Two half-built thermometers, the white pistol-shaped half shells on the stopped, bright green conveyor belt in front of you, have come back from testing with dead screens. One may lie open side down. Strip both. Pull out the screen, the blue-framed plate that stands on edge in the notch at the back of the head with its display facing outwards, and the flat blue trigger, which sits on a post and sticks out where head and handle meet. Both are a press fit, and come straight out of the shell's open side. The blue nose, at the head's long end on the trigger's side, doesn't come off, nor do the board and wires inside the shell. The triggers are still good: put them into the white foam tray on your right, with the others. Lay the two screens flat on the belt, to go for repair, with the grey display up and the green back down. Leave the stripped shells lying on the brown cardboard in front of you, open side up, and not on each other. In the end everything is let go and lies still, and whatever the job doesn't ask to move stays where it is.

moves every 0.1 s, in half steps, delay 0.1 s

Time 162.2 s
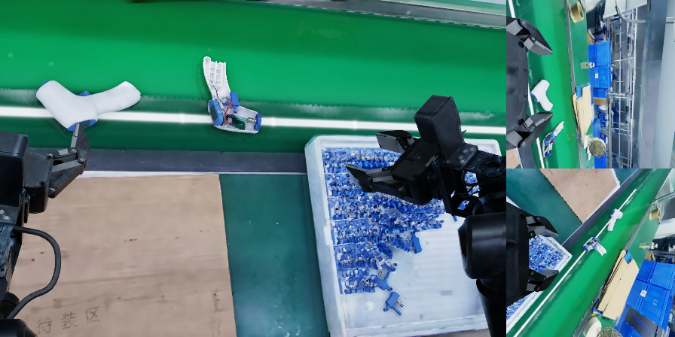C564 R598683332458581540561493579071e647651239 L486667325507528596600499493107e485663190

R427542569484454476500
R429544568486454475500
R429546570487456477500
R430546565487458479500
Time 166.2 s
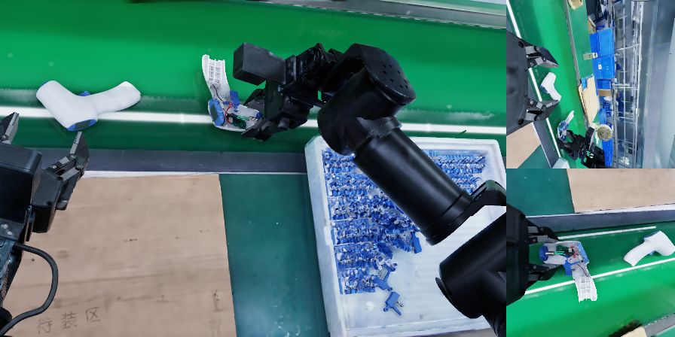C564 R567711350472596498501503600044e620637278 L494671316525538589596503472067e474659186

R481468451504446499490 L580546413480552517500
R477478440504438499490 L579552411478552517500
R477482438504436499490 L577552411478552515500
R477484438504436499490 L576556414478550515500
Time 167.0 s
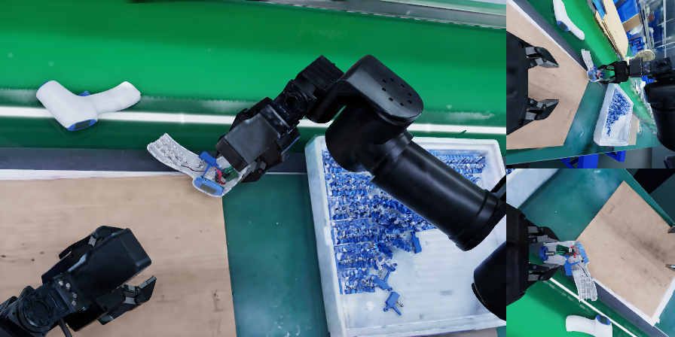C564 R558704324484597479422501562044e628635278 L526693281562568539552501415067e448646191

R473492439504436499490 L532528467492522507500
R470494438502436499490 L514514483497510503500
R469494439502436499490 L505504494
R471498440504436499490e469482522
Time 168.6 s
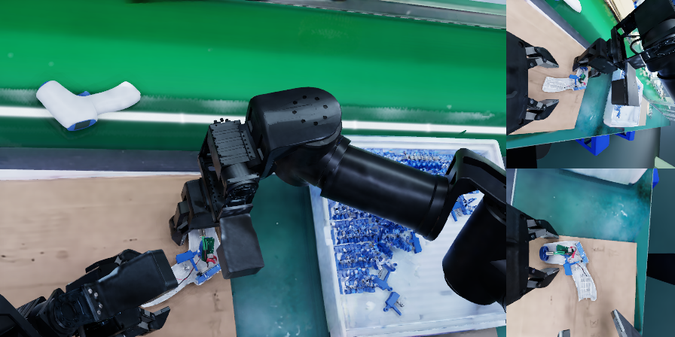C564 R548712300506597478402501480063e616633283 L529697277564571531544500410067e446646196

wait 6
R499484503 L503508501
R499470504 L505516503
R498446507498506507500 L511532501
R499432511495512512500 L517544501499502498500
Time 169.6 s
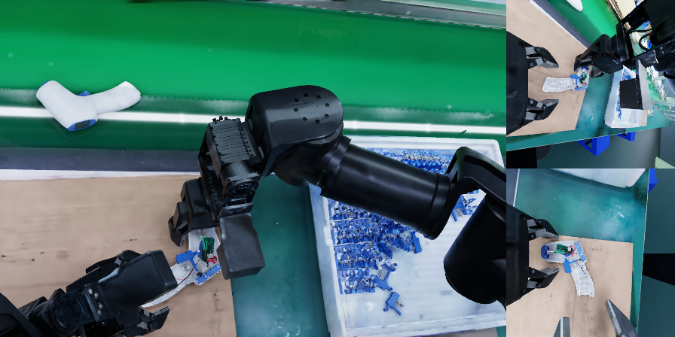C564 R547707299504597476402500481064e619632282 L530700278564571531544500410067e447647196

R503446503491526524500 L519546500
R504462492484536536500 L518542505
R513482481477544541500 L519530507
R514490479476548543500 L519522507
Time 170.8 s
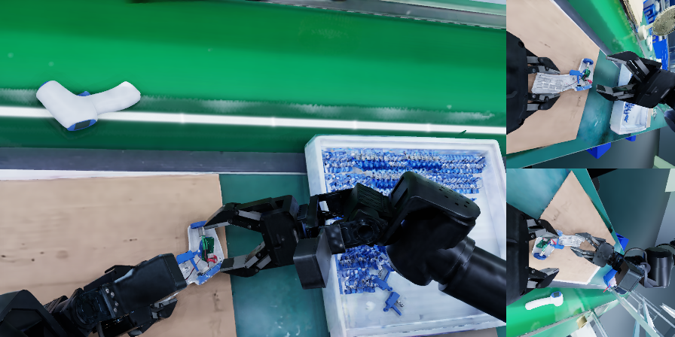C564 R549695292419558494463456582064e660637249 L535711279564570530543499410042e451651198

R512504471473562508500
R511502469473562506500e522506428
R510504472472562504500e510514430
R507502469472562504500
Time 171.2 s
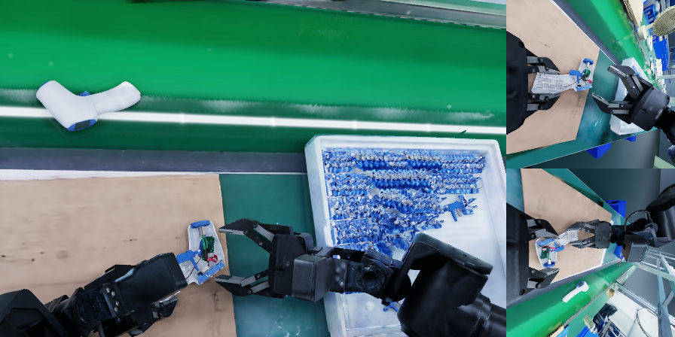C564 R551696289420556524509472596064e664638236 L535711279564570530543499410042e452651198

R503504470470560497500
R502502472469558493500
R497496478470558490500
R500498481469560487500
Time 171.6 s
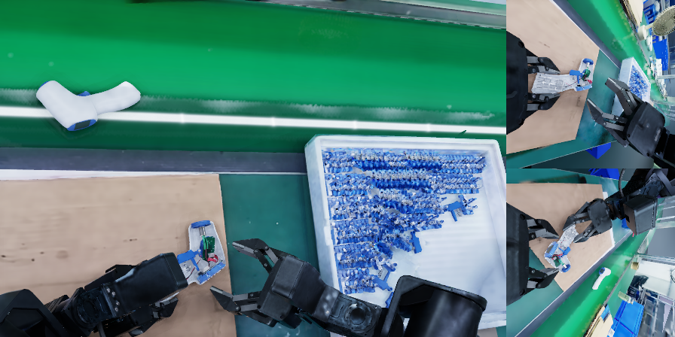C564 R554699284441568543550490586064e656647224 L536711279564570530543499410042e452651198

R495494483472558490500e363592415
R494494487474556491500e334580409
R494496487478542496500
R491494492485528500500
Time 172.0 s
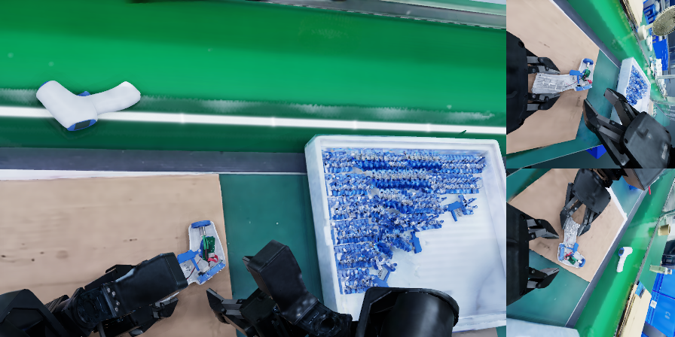C564 R554699281464581547578498563064e634660212 L536711279564570530543499410042e452651198

R499498498493514498500
R497498499
hold
hold
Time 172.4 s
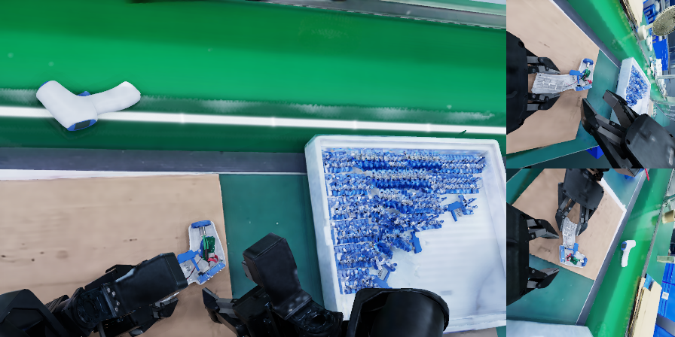C564 R554698281468583546581499558064e624663208 L536711279564570530543499410042e452651198

hold
R497506505500498500494
R493514511498498501494
R488526521498496501500
R484534528500494500500e522502550
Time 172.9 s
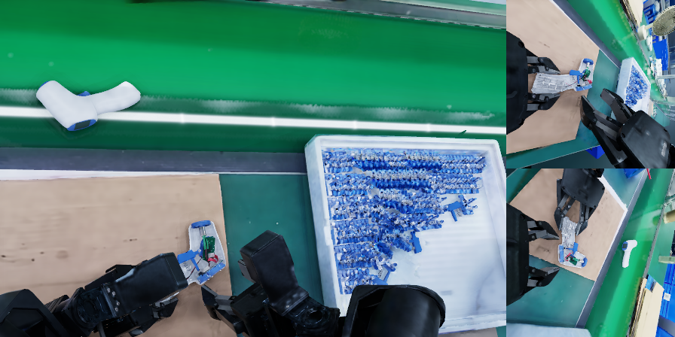C564 R553701283467583544581501559059e625663210 L536711279564570530543499410042e452651198

R487534527e525500549
R493530525
R494518514
R497510509
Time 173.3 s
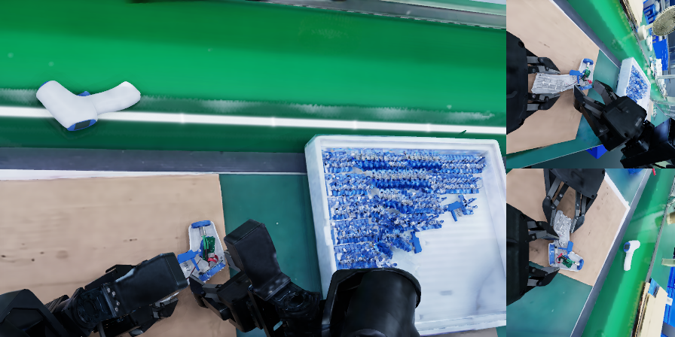C564 R550707287466583544580500561059e628663217 L536711279564570530543499410042e452651198

R500504506500498500460e512498519
R501502504500498500460e514498517
R504500505501500497460
R501500502500500500460
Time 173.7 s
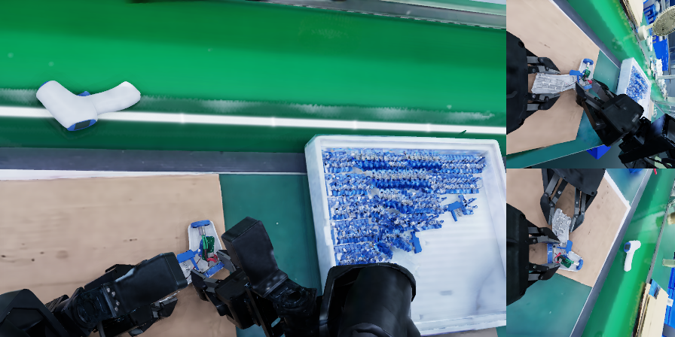C564 R550708287466583544579500561043e629663218 L535711279564571530543499410042e452651198

R501500502500500500460
R501500502500500500460
hold
hold
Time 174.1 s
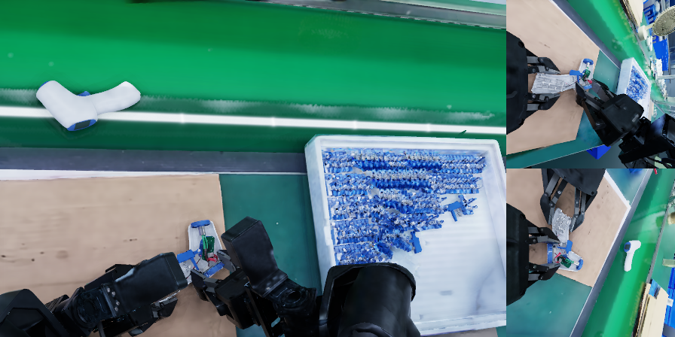C564 R550708287466583544579500561043e628663218 L535711279564571530543499410042e452651198

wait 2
R500496500
R500492500
R501480502
R499468503e496502514
R501460516500492494490e489502545 L496502499
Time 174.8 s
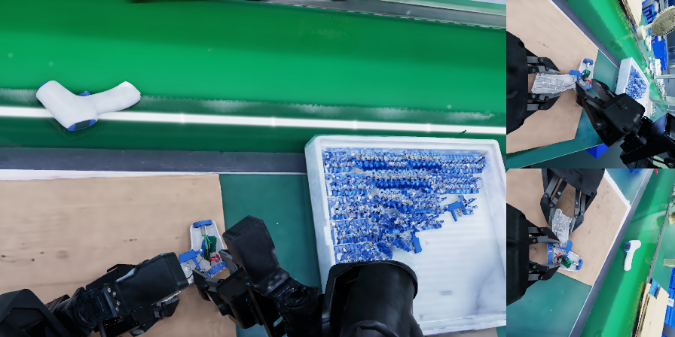C564 R550705287466584543579501561043e627663222 L536710279565570530543498410042e452651198

R511460534502482487490 L496502501
R520468571502470474490
R528480592501460464490e549424721
R547492619504450451490e549376748
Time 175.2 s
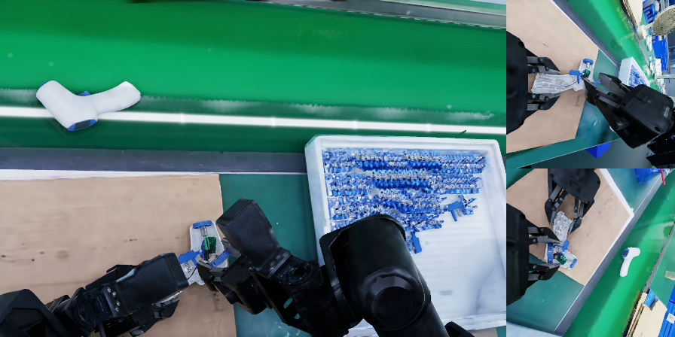C564 R551701292470590532564494577043e628656244 L536711279565570530543498410042e452651198

R558490639509448447490
R551490633507446448490
R548488630508446451490
R545490618506446452490e459324617
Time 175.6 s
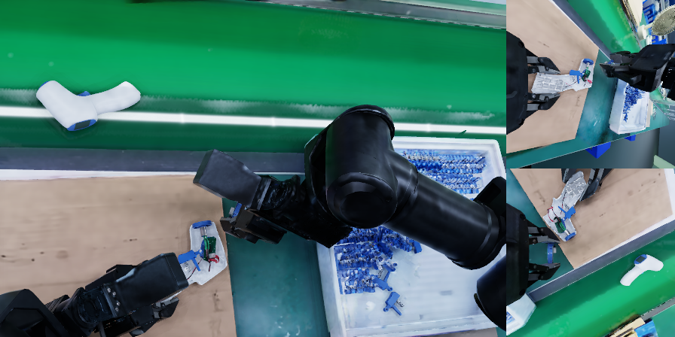C564 R560702314490596525527478594043e628630280 L536711279565570530543498410042e452651198

R549496619505444448490e437326595
R554494628506442446490e417346570
R553496624507444448490
R549502612506446450490
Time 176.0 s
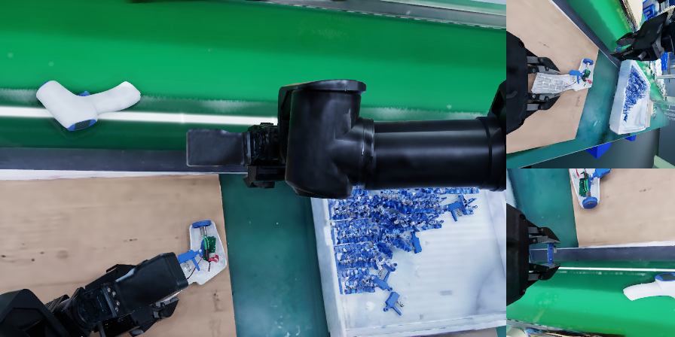C564 R568704335512596525480477595043e616605294 L536711279565570530543499410042e452651198

R545508605502446451490
R544512604502448451490
R543518600502450453490e452530494
R534530577501460462490e472558490
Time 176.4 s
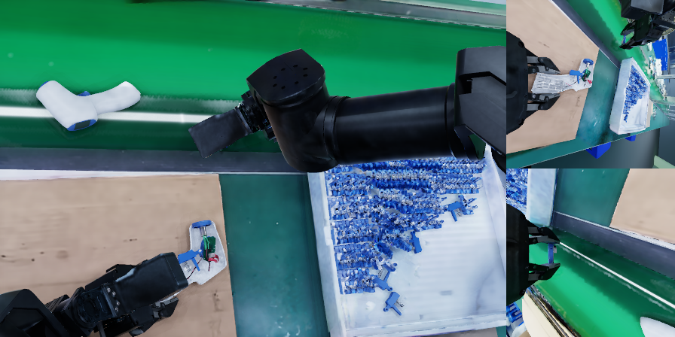C564 R576705358532588536439490579043e602600295 L536711279565570530543499410042e452651198

R530552549497472471490
R514558519495484485490
R505554503498494492490
R500540494e504550486
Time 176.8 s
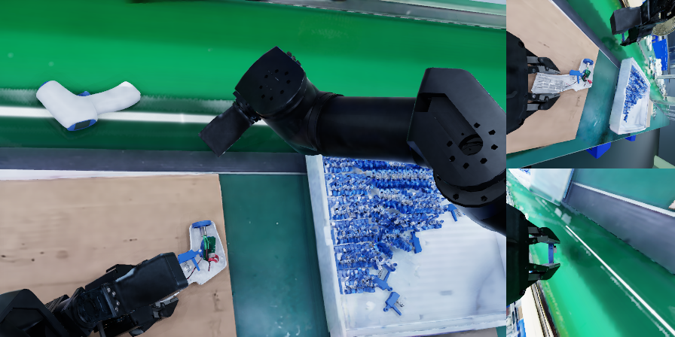C564 R580713365538584540429499570043e597610293 L536711279565570530543499410042e452651198

R497528490e514538490
R500520487497502503519
R501512491498500501519
R501506496498500501517
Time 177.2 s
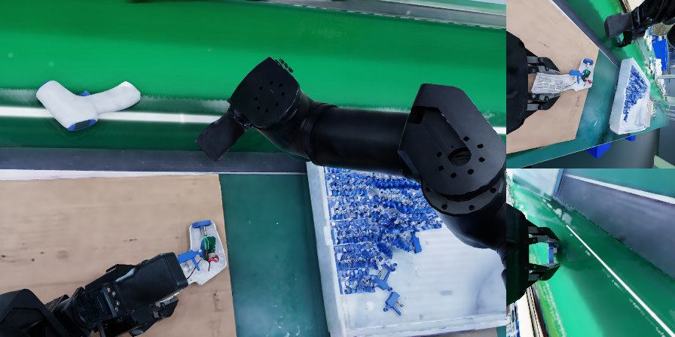C564 R580716365538583540428500570056e598615291 L536711279565570530543499410042e452651198

R501506496498500501505
R501506496
R500506494
R501504496
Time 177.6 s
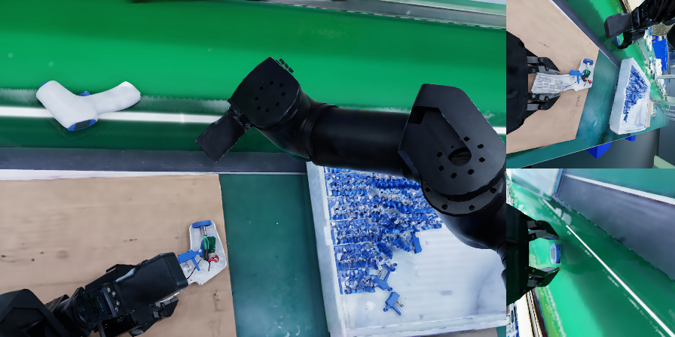C564 R580717365538584539428500570060e598615292 L536711279565570530543499410042e452651198

hold
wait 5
R497486499
R497472497
R488448487497500505500
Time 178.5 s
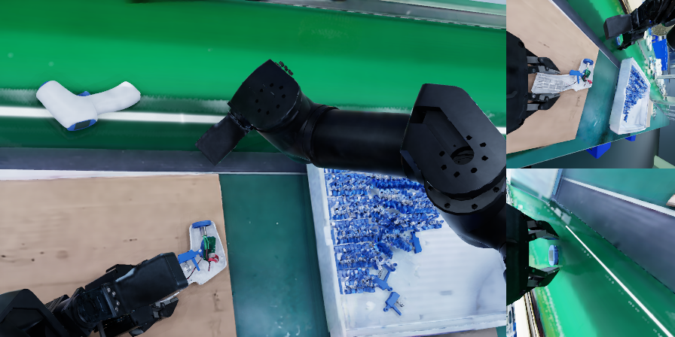C564 R579715363538584539428501570060e601612292 L536711279565570530543499410042e452651198

R481436472492500509500e556448518
R468438449483500518490e574450515
R460452424475502527490
R455460414470500530493
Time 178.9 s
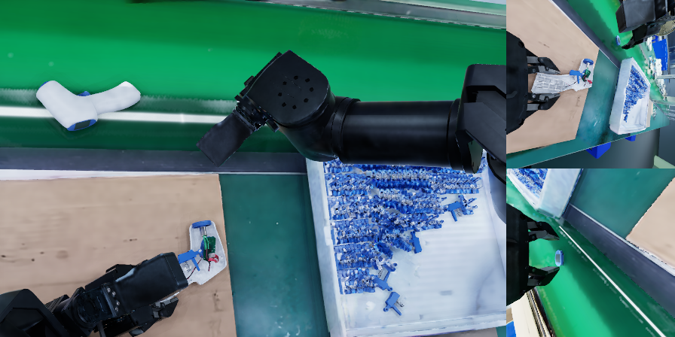C564 R573706351528592527428501570053e611604295 L536711279565570530543499410042e452651198

R451464408468500533500
R453468408468500533500
R452474404468500531500
R453478403468500531500e556520485
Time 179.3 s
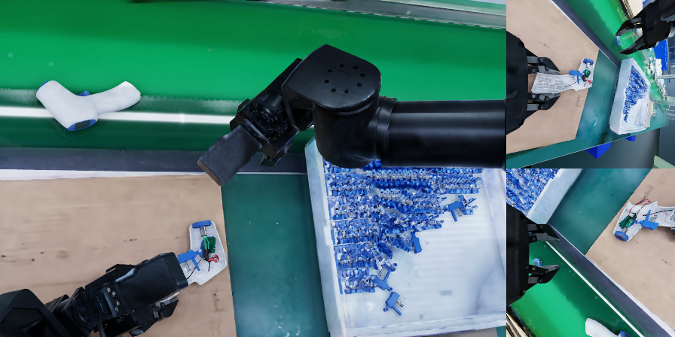C564 R563700331506600503428502569051e623601294 L536711279565570530543499410042e452651198

R453480401468500531500e555530481
R453488395466500531500
R451488394466500531500
R452492398466500531500
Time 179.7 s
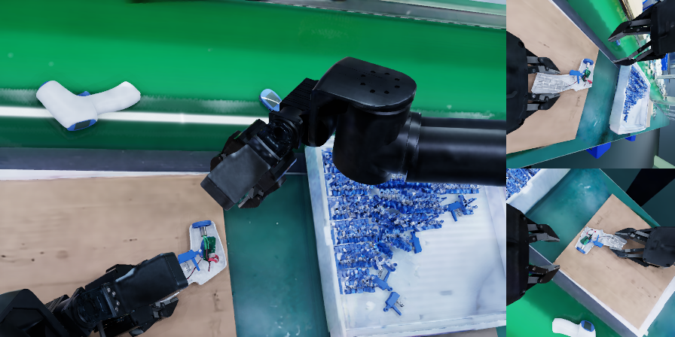C564 R553696310483596479427502568051e632606291 L536711279565570530543499410042e452651198

R454494397466500531500
R462504409468500526500e523554474
R468512422474500523500e515556474
R478518450483502514500
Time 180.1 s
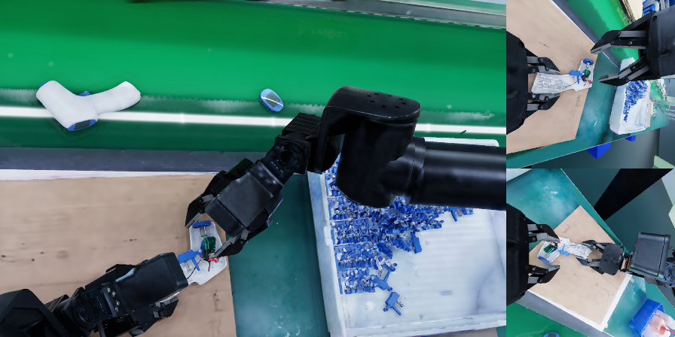C564 R544695291465584459426502567051e636613287 L536711279565570530543499410042e452651198

R492520475492502507500
R496510493
R499504498
hold
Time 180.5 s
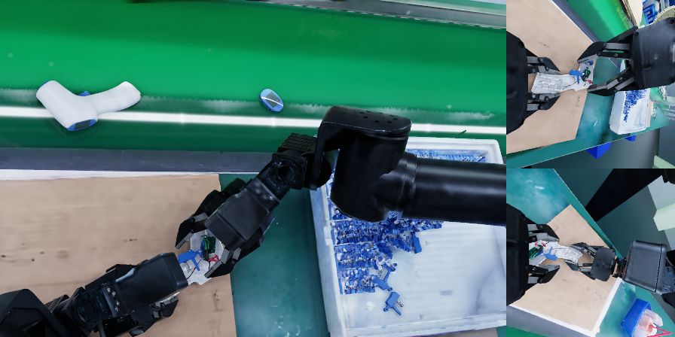C564 R543698288462582456426502568051e637617285 L536711279565570530543499410042e452651198

hold
R498510501
R497520497
R493534492499502498500
R492544488
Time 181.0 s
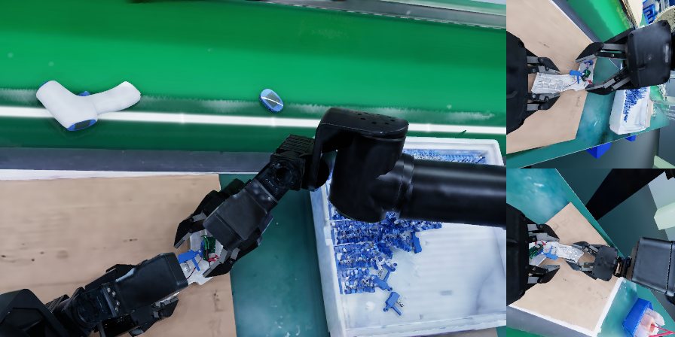C564 R542701288462582457427502569051e636619285 L536711279565570530543499410042e452651198

R496540489
R499534490
R499522496
R499516496
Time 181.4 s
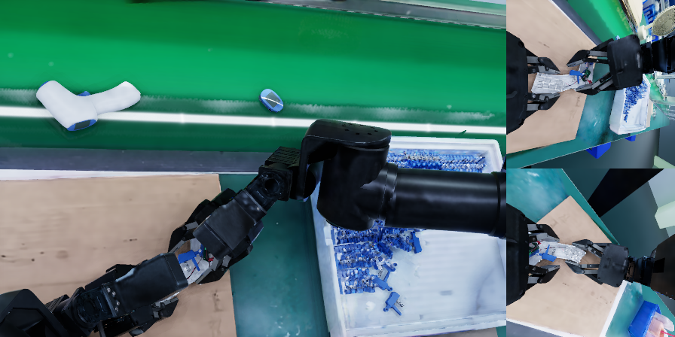C564 R542708287462582457428503569051e634622284 L536711279565570530543499410042e452651198

R499508498502500499460
R499504496501500497460
R499500496499500498460
R499500498500498500463
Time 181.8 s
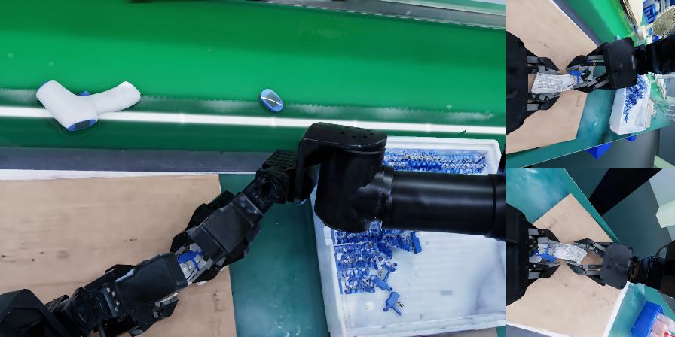C564 R541709287462582458428503569038e634622284 L535711279564570530543498410042e452651198

R499500498500498500463
R499500498500500500463
hold
hold
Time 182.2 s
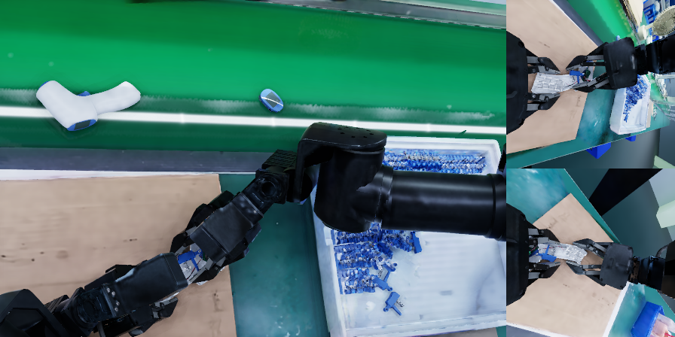C564 R541709287462582458428503569038e634622284 L535711279564570530543498410042e452651198

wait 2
R499496498
R499490498
R499478498
R500466500
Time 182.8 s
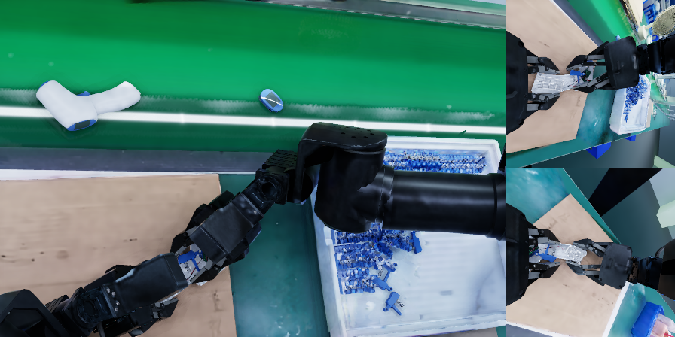C564 R542707286463583458428503569038e635621284 L536711279565570530543498410042e452651198

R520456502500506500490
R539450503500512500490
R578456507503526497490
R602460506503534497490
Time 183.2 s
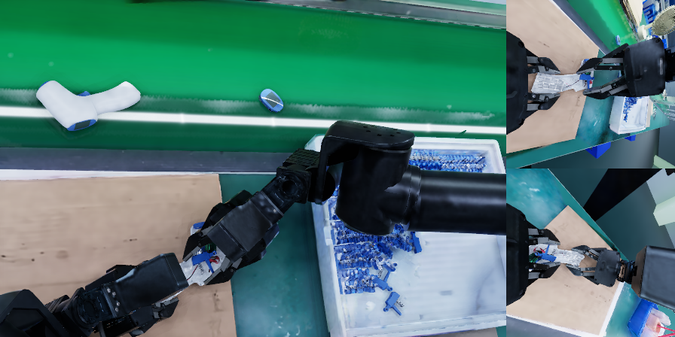C564 R549699285460583461434503575038e645616280 L536711279565570530543498410042e452651198

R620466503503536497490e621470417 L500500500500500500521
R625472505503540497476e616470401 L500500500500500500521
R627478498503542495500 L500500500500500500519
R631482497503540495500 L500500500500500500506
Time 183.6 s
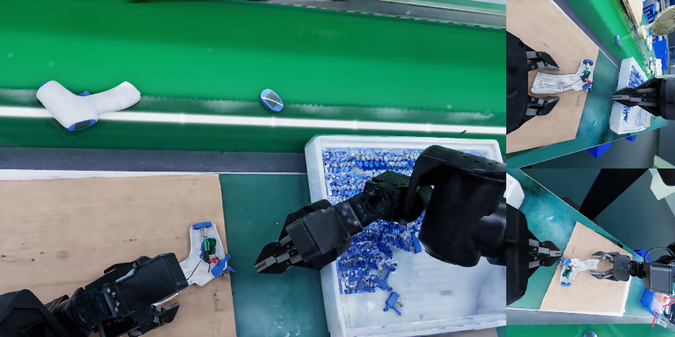C564 R573693286453585475457503590000e664610267 L536711279565570530543498410061e452651198

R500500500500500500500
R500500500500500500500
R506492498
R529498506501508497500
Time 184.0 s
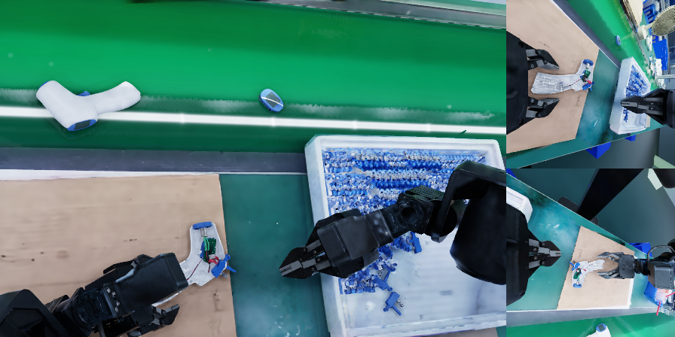C564 R579692285452585478463503593000e670607261 L536711279565570530543498410062e452651198

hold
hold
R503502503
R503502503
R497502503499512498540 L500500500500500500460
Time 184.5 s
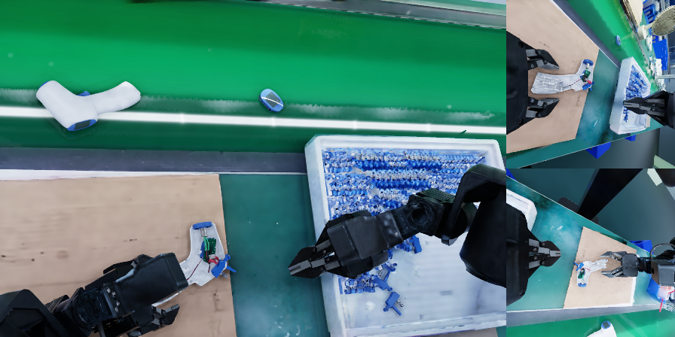C564 R579691285452585478463503593000e671606259 L536711279565570530543498410062e452651198

R490500503498522494540 L500500500500500500460
R476500497497536490540 L500500500500500500460
R463500497498550488522 L500500500500500500460
R456502495498556486510 L500500500500500500460
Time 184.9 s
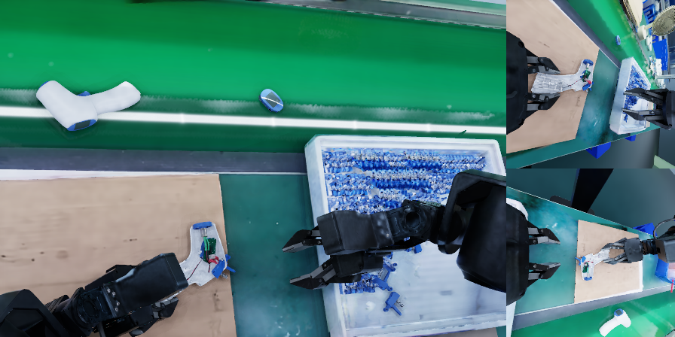C564 R576693286454588491492506599047e669609262 L536711279565570530543498410042e452651198

R455504495497560484500 L500500500500500500460
R455508497498554486500
R468508499498536492500e460562512
R466512498495542491500e456566505
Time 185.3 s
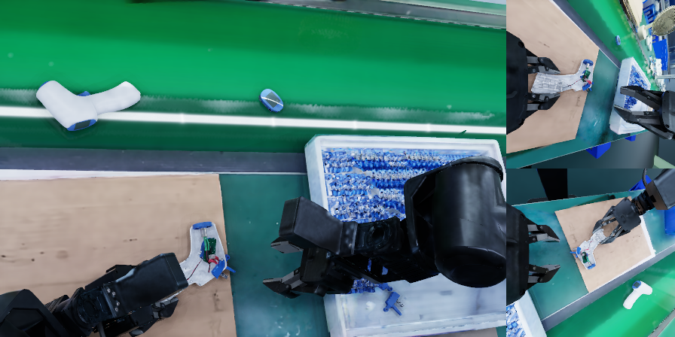C564 R570694286463593506529506596050e660618268 L536711279565570530543498410042e452651198

R461520497494560487500
R454528493493568483500
R456534493493568483500e439574498
R459538490492566481500e441570491
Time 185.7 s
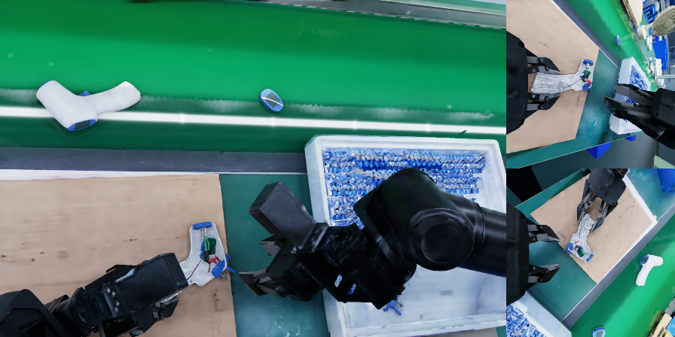C564 R563697288478596519568501573050e652629268 L536711279565570530543498410042e452651198

R468530485493544490500
R477522486496526495500
R489512493497514497500
R493506492
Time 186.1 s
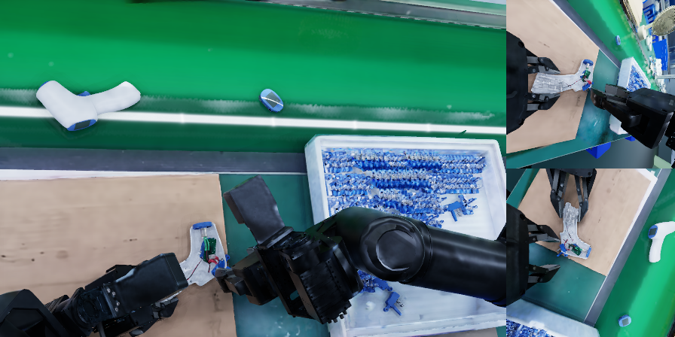C564 R559702286488597519583499555050e645637267 L536711279565570530543498410042e452651198

hold
hold
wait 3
R498510501
R496520501500502500500
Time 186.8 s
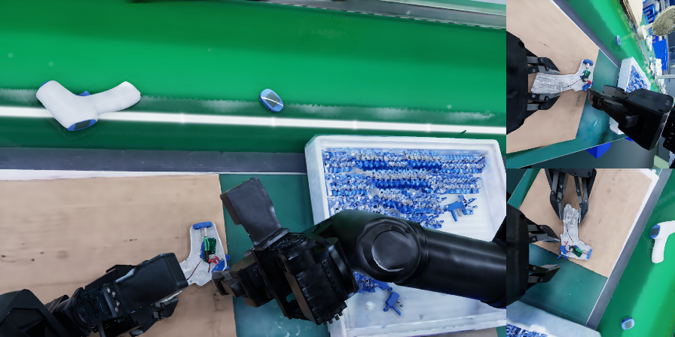C564 R558702286489598519584499555050e644638267 L536711279565570530543498410042e452651198

R492532502501502497500
R490540503
R492534500e488500508
R498528501497502499500e492496509
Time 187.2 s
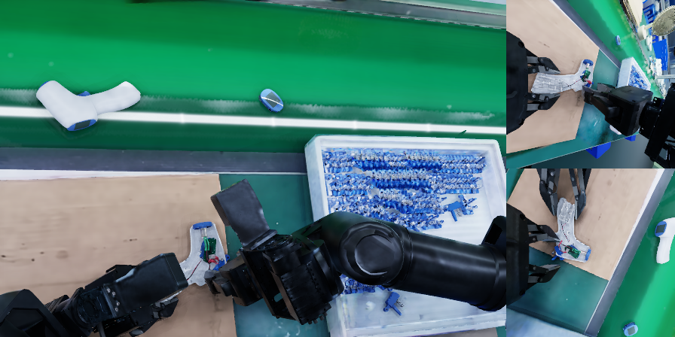C564 R557710286490598519584499554050e642640267 L536711279565570530543498410042e452651198

R500516506
R498508507
R497504505
R499500504
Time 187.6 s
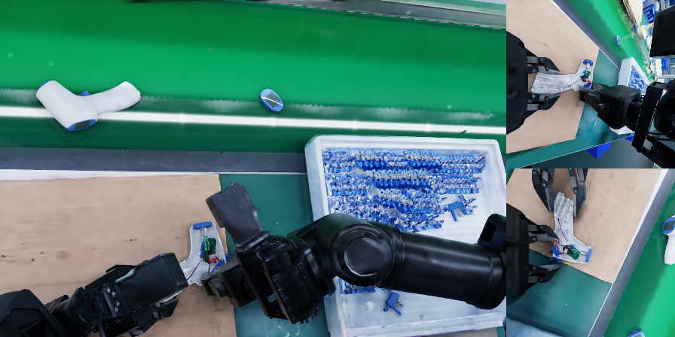C564 R557712287490598518585498553050e641640267 L536711279565570530543498410042e452651198

hold
hold
hold
hold
R499500503
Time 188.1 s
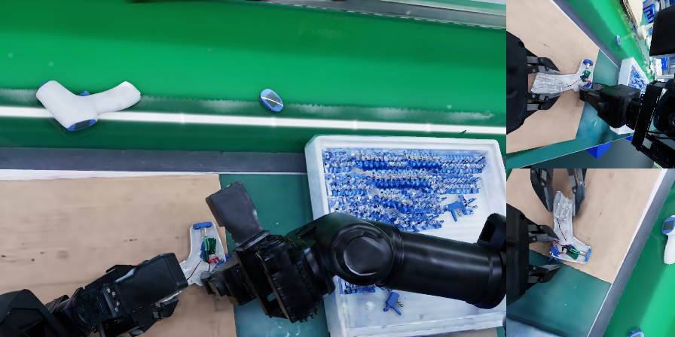C564 R557712287490598519585498553050e641640268 L536711279565570530543498410042e452651198

hold
R499500503502500499460
R498500501500500500460
R500500500500500500462
R500500500500500500466
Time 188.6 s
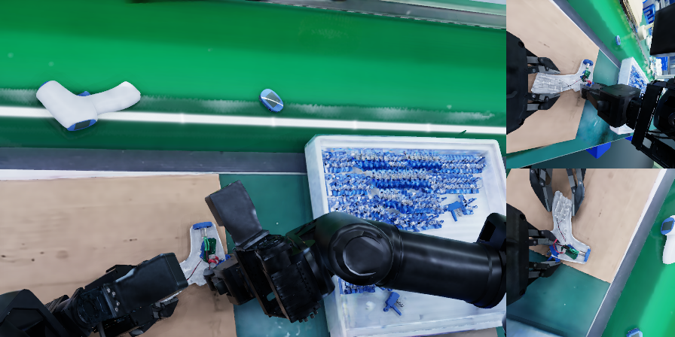C564 R557712287490598519585498553035e640640268 L536711279565570530543498410042e452651198

R500500500500500500466
R500500500500500500466
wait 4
R500498500
R500496500
R500492500
R500488500
R501488502
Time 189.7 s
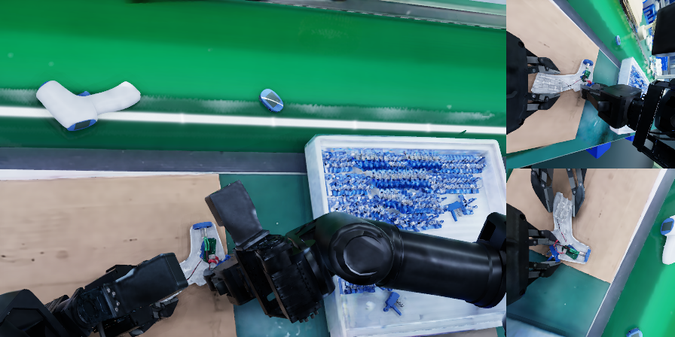C564 R556711287490598519585498553035e641639268 L536711279565570530543498410042e452651198

R501488502
R501488502e504484513
R501488502e505482515
R503488503
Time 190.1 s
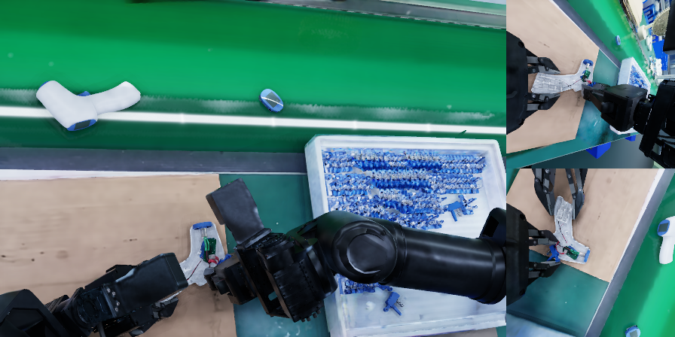C564 R556709287490598519585498553035e641638269 L536711279565570530543498410042e452651198

R503490501
R502492499
R502492499
R502492499
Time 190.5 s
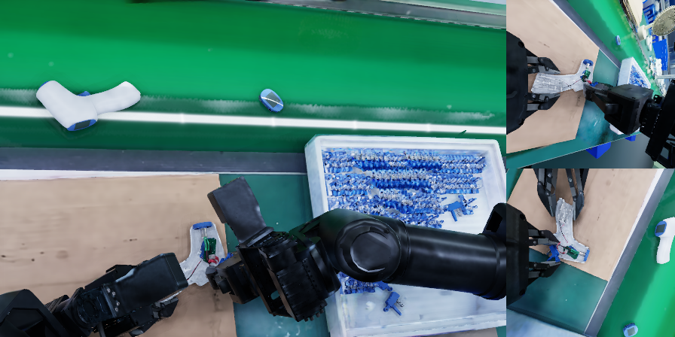C564 R556707287490598519585498553035e641636270 L536711279565570530543498410042e452651198

R501494502e503486510
Re503488510
hold
hold
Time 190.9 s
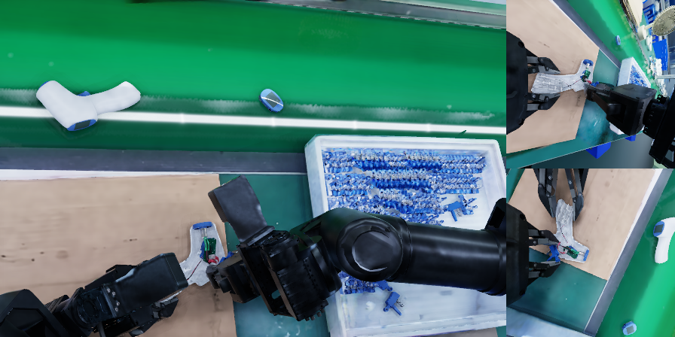C564 R556706287490598519585498553035e642635271 L536711279565570530543498410042e452651198

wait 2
R508490500 L500500500500500500521
R515478500 L500500500500500500521
R539460503 L500500500500500500519
R561446502 L500500500500500500506
